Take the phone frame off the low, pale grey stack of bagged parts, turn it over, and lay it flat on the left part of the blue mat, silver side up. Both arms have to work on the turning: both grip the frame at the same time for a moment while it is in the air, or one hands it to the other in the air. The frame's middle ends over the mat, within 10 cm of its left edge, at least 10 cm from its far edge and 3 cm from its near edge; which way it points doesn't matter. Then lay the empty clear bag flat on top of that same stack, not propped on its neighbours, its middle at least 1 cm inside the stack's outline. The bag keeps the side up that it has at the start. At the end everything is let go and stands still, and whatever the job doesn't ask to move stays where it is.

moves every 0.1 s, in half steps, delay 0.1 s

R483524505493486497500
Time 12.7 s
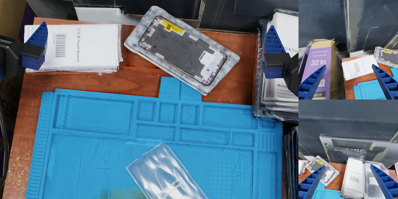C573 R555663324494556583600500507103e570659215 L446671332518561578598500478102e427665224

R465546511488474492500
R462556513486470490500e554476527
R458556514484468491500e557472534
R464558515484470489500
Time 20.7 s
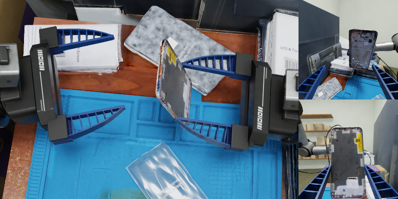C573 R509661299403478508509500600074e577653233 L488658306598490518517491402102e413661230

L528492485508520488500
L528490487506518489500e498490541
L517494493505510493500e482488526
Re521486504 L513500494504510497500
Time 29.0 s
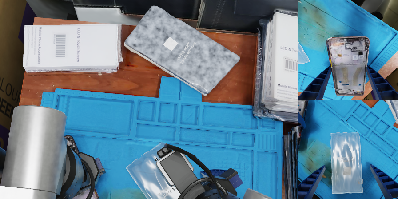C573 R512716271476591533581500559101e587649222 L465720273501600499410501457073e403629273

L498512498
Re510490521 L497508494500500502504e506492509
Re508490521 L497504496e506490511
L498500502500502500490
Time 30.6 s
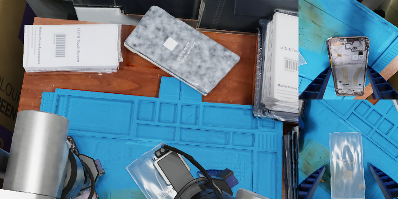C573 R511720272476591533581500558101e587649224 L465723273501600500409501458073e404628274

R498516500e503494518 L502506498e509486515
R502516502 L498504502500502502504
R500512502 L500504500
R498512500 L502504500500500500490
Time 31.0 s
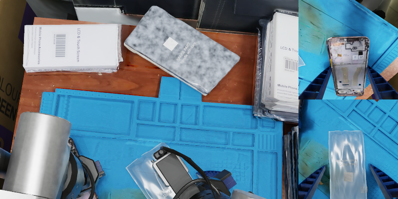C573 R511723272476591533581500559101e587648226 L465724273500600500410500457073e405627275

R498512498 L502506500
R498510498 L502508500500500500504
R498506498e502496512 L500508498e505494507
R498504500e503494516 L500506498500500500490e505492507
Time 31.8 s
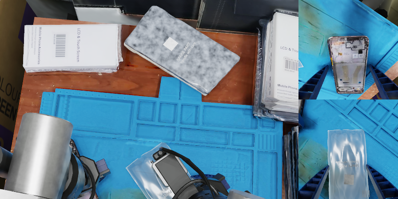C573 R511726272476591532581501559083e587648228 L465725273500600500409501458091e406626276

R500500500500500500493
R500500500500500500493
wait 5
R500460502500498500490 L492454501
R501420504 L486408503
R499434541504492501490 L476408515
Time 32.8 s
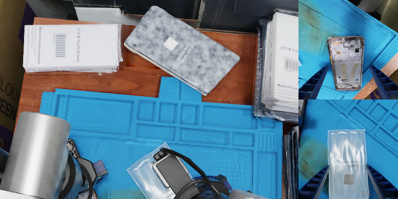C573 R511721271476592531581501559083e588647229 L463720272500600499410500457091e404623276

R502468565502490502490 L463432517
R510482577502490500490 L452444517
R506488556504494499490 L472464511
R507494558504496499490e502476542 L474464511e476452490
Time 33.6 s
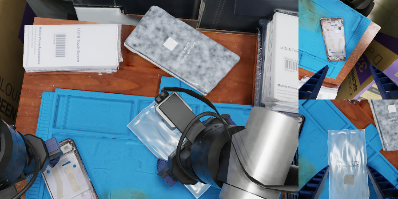C573 R513714293472592529572501569083e589638245 L448698276500600500409500458091e390602272

R504498566500490500490 L500494502
R508494584502490500490
R505496560
R505494560502496500490
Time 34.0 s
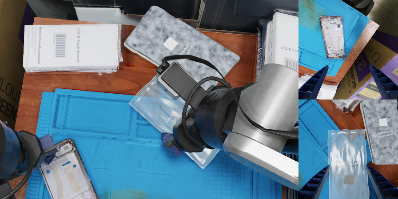C573 R514714306470592526567501574083e587634252 L447697277500600500410500457091e388600271

R502496567502490502490
R507494582502490500490
R506496556
R505494558502496500490
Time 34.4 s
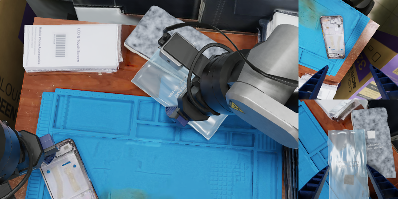C573 R515714318468592524562501578083e582632258 L447697277500600500410500457091e388600271

R502498565502492502490
R505496572502494502490
R505496558500494500490
R502506544 Le503490504
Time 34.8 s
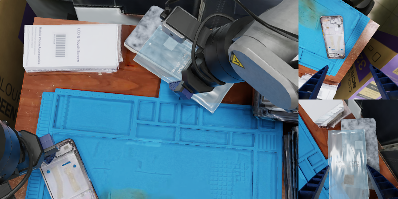C573 R516714329467592522557501582083e576630264 L447697277500600500410500457091e388600271

R502514532502498500490 Le503490504
R500516520
R499512518
R499510514500498502490
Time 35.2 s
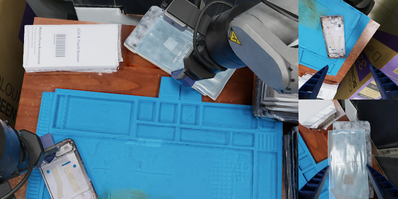C573 R517717335467592522555500583083e571630266 L448697277501600500409501458091e389599271

R499508514
R501506514
R498502511
R499504506
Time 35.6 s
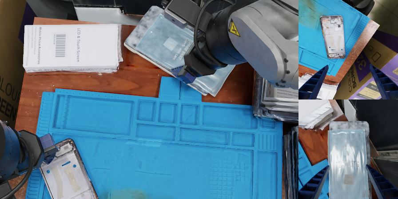C573 R517719337466591522555501584083e568631267 L447697277500600500409500458091e389599271

R496508503
R496506503
hold
hold
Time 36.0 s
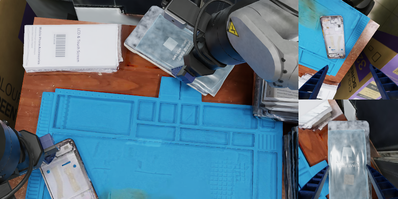C573 R517720337466591522555500584083e567631268 L448697277500600500409500458091e389599271

hold
hold
R498500500500500500515
R498500500500500500515
R500498502500500500510
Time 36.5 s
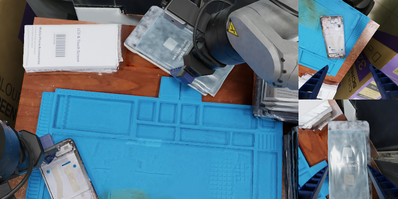C573 R516720337466591522555500584091e567631268 L448697277500600500409500458091e389599271

hold
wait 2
R504456489
R506410479
R512400455
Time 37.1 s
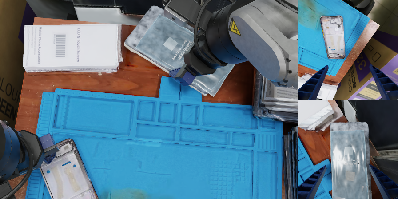C573 R517714336466592521556501583096e571629267 L448697277500600500409500458091e389599271

R516412434
R519424417
R519424417
R513456451
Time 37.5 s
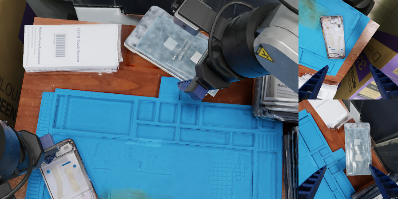C573 R520696322466591522555501583096e587623262 L448697277500600500409500457091e389599271

R505488485
R501502496
hold
hold
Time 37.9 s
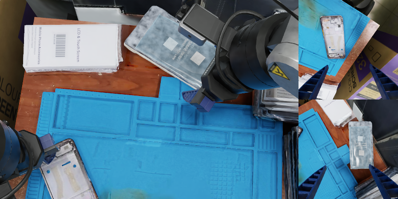C573 R521693318466591522555500584096e591620259 L448697277500600500409500457091e389599271

hold
hold
hold
hold
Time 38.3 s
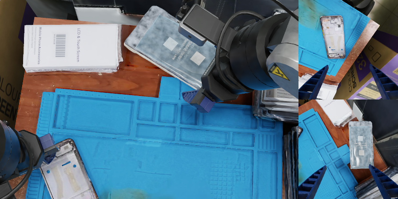C573 R521693318466591522555500584096e591620259 L448697277500600500409500457091e389599271

hold
hold
hold
hold
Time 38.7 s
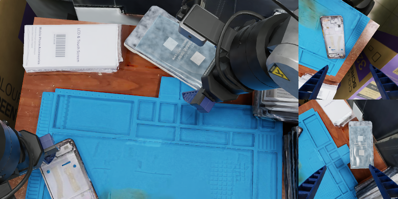C573 R521693318466591522555500584096e591620259 L448697277500600500409500457091e389599271

hold
hold
hold
hold
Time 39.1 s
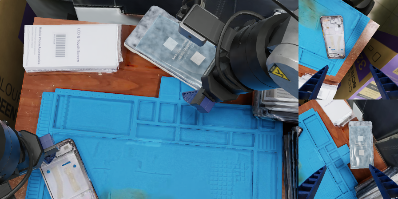C573 R521693318466591522555500584096e591620259 L448697277500600500409500457091e389599271

done
